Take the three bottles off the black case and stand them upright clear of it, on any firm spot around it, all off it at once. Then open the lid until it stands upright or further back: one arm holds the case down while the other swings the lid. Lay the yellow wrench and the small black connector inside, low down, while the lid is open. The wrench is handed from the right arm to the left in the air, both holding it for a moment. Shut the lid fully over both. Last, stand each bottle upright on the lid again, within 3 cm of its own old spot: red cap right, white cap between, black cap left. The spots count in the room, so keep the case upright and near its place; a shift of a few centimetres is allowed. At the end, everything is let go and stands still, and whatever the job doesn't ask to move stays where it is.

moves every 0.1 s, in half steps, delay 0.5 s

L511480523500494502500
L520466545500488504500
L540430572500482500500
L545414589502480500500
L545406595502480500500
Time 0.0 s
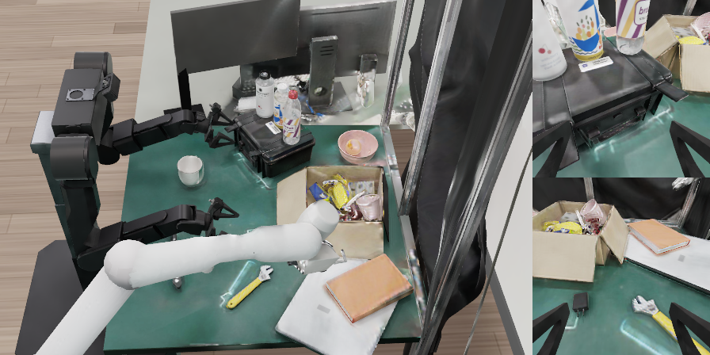C546 R483900578593535506507499400100e368913558 L474903691592538506507499400099e360914696

L543414592502480502500
L543418590502478500500
L543424590502478502500
L527460560502486504500
L512488531502494502500
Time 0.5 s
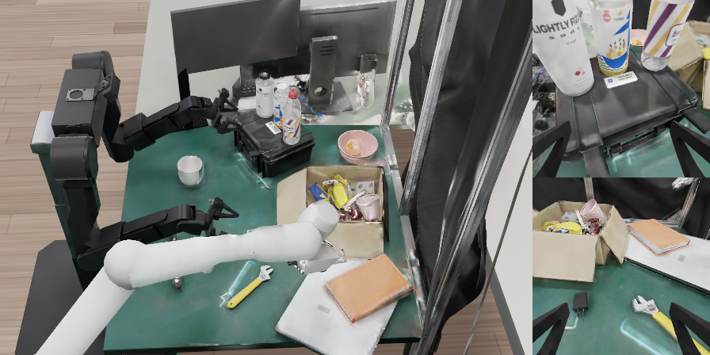C546 R483900578593535506507499400100e368913558 L482891706588544518521499402099e373912699

L500512508
L498514508
L498514506
L498514508
L498512506
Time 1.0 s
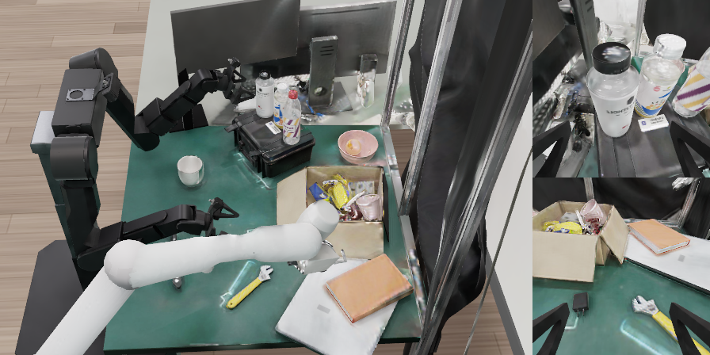C546 R483900578593535506507499400100e368913558 L489875720586542529532499405099e389907706

L498508504
L498506502
L498506502
L498504502
hold
hold
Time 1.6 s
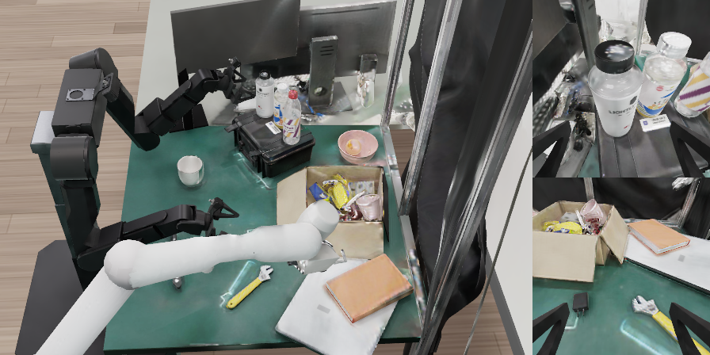C546 R483900578593535506507499400100e368913558 L489876721585544529533499405099e389907706

hold
R509500515502496500500e510500505
R535502552506488500500e541502514
R569498606512476501500e585500529
R597486669518462501500e628494547
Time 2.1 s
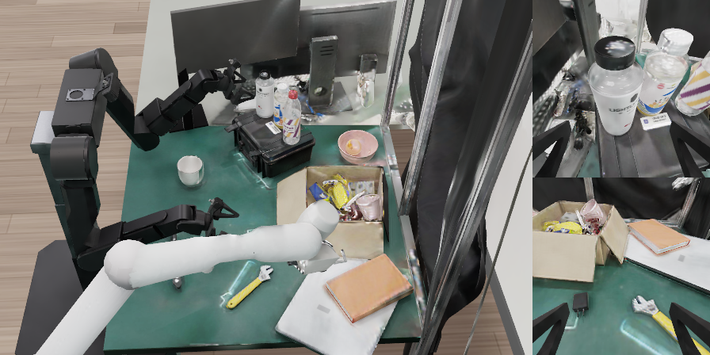C546 R483900578593535506507499400100e371913559 L489877721585544529533499406099e389907706

R607472712518452501500e653482560
R604458736512446501500e669462565
R589444747506444500500e673440569
R569434744498444498500e666420571
R546432725492448498500e651406568
R528440694488456497500e629402563
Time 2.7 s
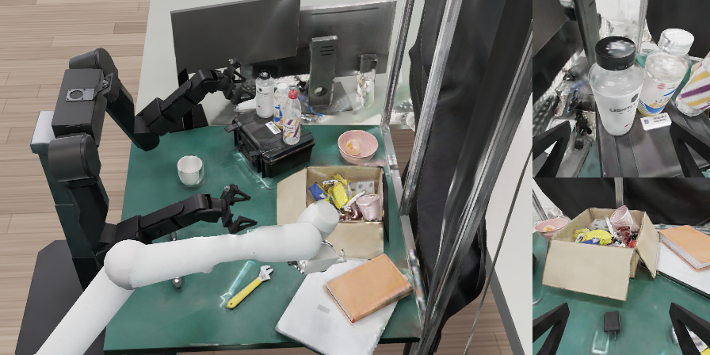C546 R499897606589533531530508405100e390910565 L489876721585544529533499406099e389907706

R518454653484466495500e601406551
R508470611484474497500e572422540
R505490562488484499500e541450526
R503502526494494502500e515480511
R502508508
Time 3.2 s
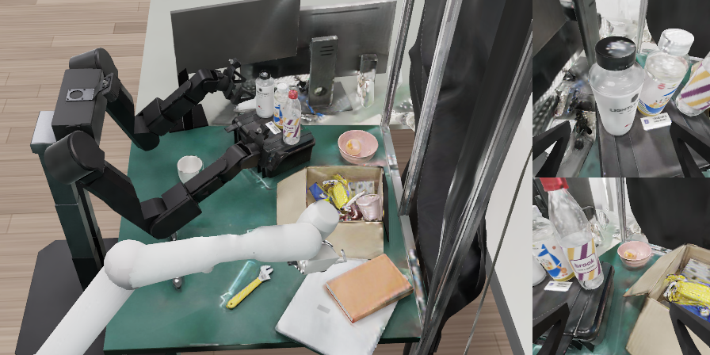C546 R514880657570530565567507426100e424896579 L489876721585544529533499406099e389907706

R498508506
R496504506
R496504506
R496504506
R498504504
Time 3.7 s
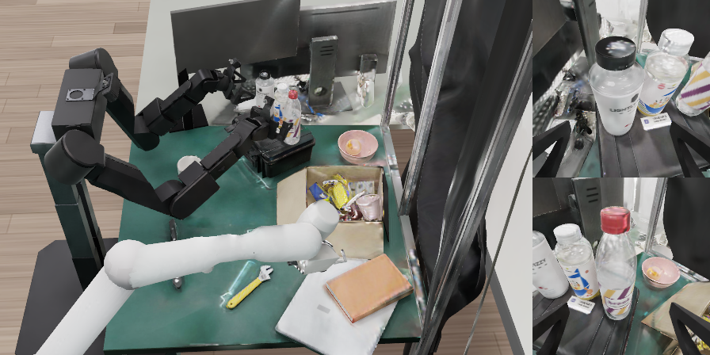C546 R516873676560534573577499437100e438882586 L489876721585544529533499406099e389907706

R498502504
hold
hold
hold
hold
hold
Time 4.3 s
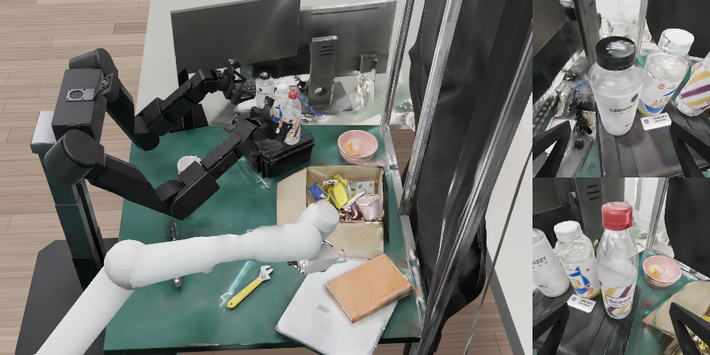C546 R516873676559535573578499437100e438882586 L489876721585544529533499406099e389907706

hold
R517510523 L523514511
R536520546 L545526524
R545524558 L563538529
R547522557e542428542 L571528528
R546528542e538428534 L567518520
R531526516492502502500 L540510508
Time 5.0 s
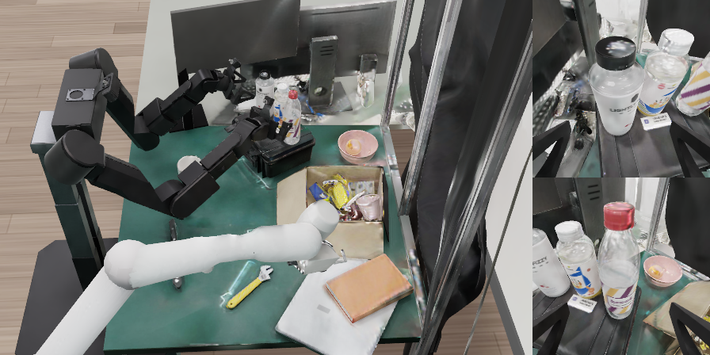C546 R517874678559534573578500437100e440880588 L490877722585543529533500406099e390907706

R514518499 L518500499
R502506496 L510490495
R502502496 L510488495
L510488495
L508488496
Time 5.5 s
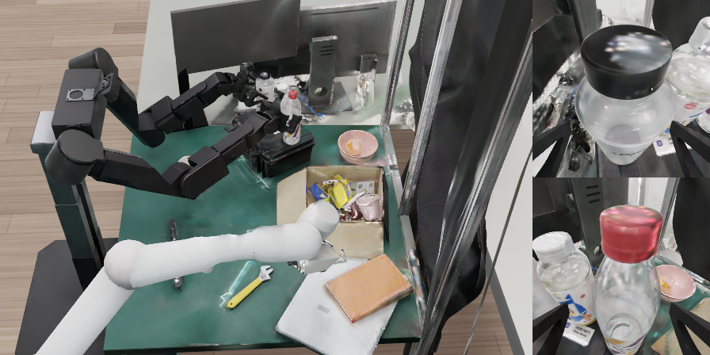C546 R526878691559534573578500438100e446869596 L501886728584545530534500406099e394905708

L506492496
L504498496
hold
hold
hold
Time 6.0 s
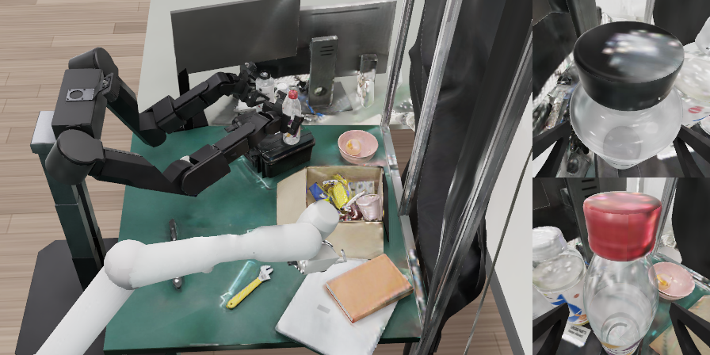C546 R526879690559535573578500437100e446868597 L502885728584545530534500406099e395904708

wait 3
Re515480487
Re527456473
R507498490492500494500e536438470
R511494487
R502498494
hold
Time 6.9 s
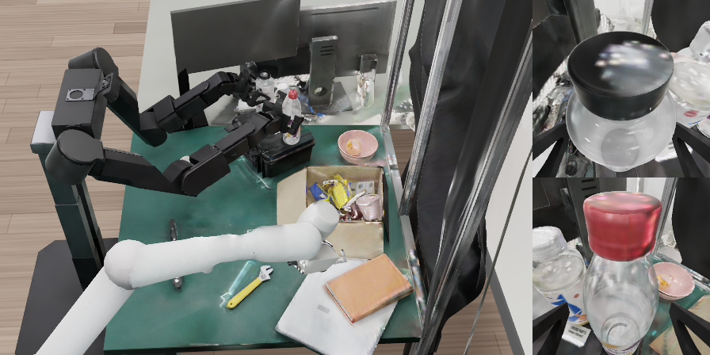C546 R525879692557534574578505438100e447866596 L503884728584545529533500406099e396904708

hold
R500504500
hold
R504500496
R504496496
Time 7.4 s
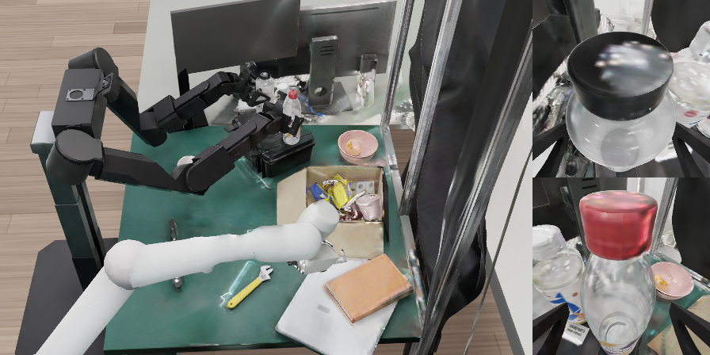C546 R527878690559535573578499438100e451860593 L503884728584545529533500406099e396904708

R506496494
R506496494
R502498498
hold
hold
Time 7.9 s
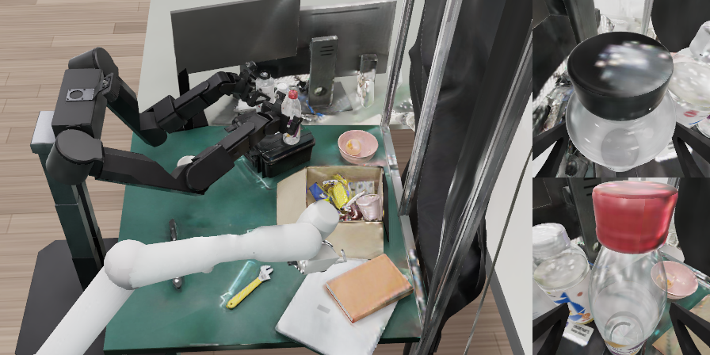C546 R525880691558535573578501438100e451860593 L503884728584545529533500406099e396904708

hold
R508504506 L508504502
R508504506 L508504502
R506506502 L504504502
R495504510
R493504512
R493504512
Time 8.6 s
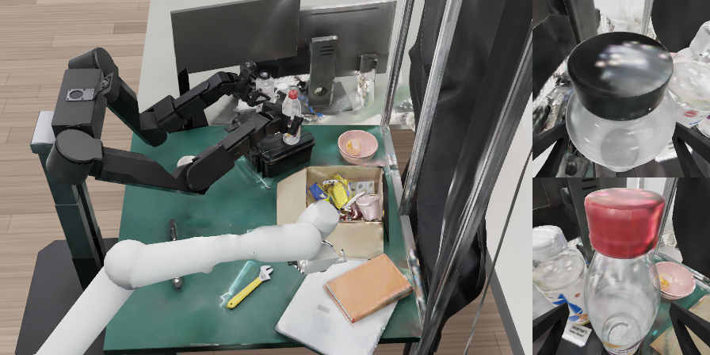C546 R526879691559534574578500438100e451859593 L503884728585544530533500406099e396904708

R493504512
R496502508
R498504502
hold
hold
hold
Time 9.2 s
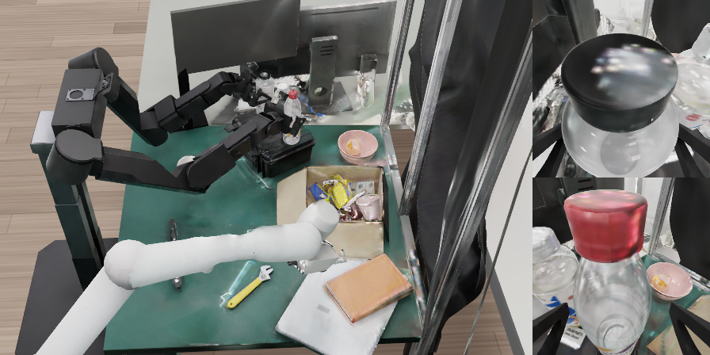C546 R527879690559534573578500437100e452858594 L504885728585545529533500406099e396904708

R500502500500500500460 L500502500500500500460
R500502500500500500460 L500502500500500500460
R500502500500500500460 L500502500500500500460
R500500500500500500466 L498500500500500500464
R500500500500500500472 L498500500500500500464
R500500500500500500472 L500500500500500500464
